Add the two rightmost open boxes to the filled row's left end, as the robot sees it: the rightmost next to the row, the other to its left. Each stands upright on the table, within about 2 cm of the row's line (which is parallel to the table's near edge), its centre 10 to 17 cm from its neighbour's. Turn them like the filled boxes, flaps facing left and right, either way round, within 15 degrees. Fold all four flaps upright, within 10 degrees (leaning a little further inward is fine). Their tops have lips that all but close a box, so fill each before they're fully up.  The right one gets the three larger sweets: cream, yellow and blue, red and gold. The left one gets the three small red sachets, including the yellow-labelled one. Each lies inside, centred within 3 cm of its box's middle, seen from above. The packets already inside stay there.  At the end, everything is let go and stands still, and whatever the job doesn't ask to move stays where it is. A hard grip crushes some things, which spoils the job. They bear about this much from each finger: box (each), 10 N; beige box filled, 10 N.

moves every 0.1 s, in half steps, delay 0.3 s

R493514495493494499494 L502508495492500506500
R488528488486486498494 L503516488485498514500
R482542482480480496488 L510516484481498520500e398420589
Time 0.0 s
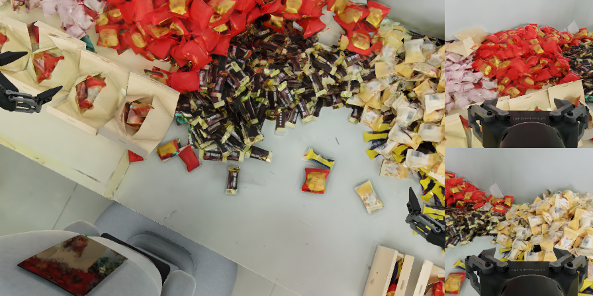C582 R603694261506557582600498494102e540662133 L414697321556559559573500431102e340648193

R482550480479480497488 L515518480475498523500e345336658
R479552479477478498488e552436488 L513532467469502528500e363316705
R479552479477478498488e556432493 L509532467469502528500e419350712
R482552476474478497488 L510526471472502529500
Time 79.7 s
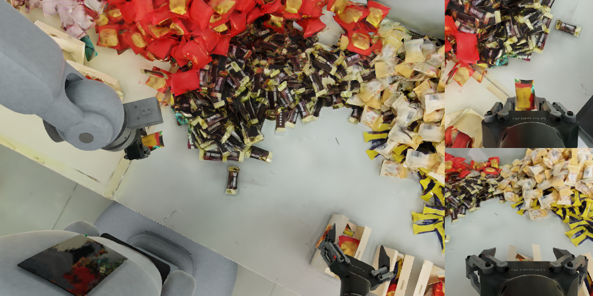C582 R571712239530570564591500458101e561594128 L461717284510599502523500403036e402574319

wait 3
R477500513500492500500 L481498516500504500505
R457498525500484500500 L464498531500508500500
R442500532500480500500 L452500539501508502500
R441500530500480500500 L453500536500510500500e467466482
R441500530500480500500 L453500536500510500500e478458477
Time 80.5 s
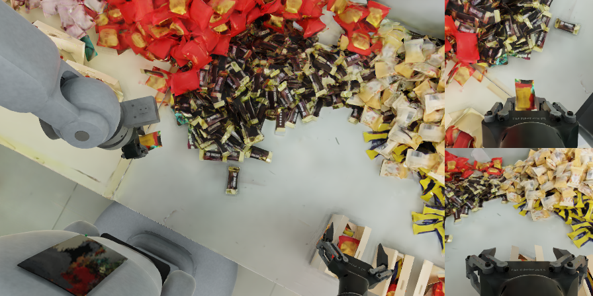C582 R566712242526570566593500464101e562595129 L457716287510599502519500402036e398572318

R443500529500480500500 L450500539501510502500
R444500531501480502500 L451500537501510502500
R442500532501480502500 L453500540501508502500e481468478
R442498532500480500500 L453500540500508500500e492460475
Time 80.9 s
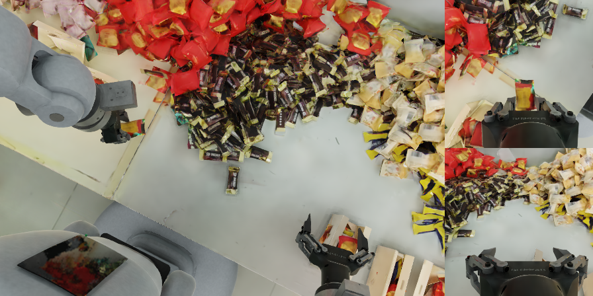C582 R555712248516570569597499477101e566598132 L448716294511599500511499401036e391566314

R442498532500480500500 L450500544503510501500
R444498531500480500500 L449500542503510501500
R444498531500480500500 L453500540500510500500
R443496534503478501500 L453500540500508500500e495474480
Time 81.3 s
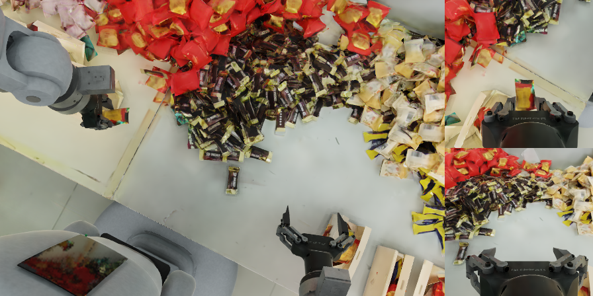C582 R545712253508570571599500489101e570601136 L439716300510599500505499400036e386562311

R441496535503478501500 L454498542503508501500e502474481
R445498533500480500500 L449498542504510503500
R446496535500480500500 L451500541501510502500
R446494535502480499500 L459514535500508500500
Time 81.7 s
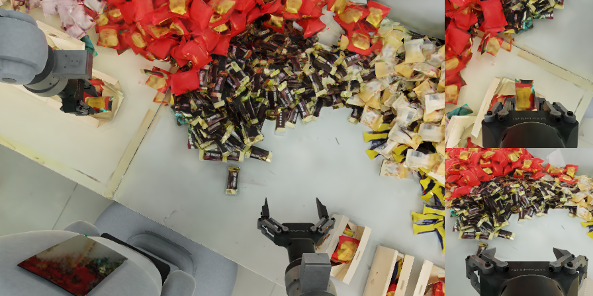C582 R532712259496570571600500506101e575606143 L429715308510599499496499400036e382558307

R443496534502480499500 L466526532502506499500
R443496534500480500500 L478538515
R443496534501480502500 L489542505
R445496533503480501500 L498538501
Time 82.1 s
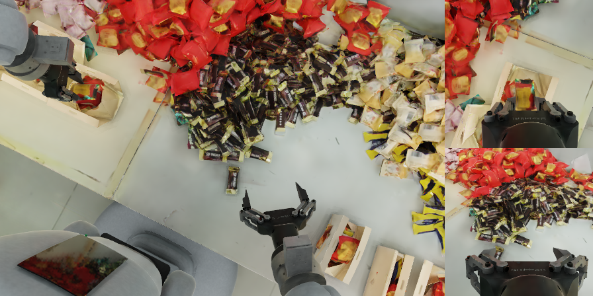C582 R521711265486571570598500519101e579611152 L422719314511599499491500400036e381559308

R447500532502480499500e513540540 L499532503
R448498534502480499500e511542541 L499518503500502500514e494522512
R445500533500482500500 L499508503500500500510e491512504
R446502530500480500500 L498502501500500500507
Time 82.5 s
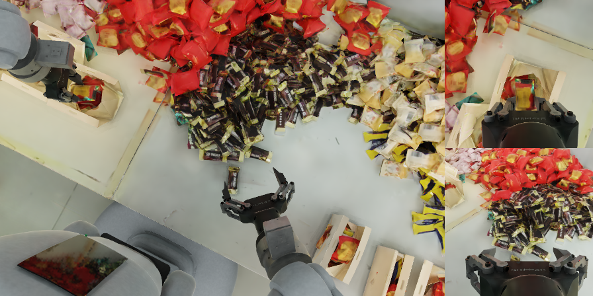C582 R510711271477570568594499533101e583617161 L422725314511599499491500400037e381563311

R445498533501480502500
R449498533500482500500
R448498534500482500500
R446498535499484503500 L498474501
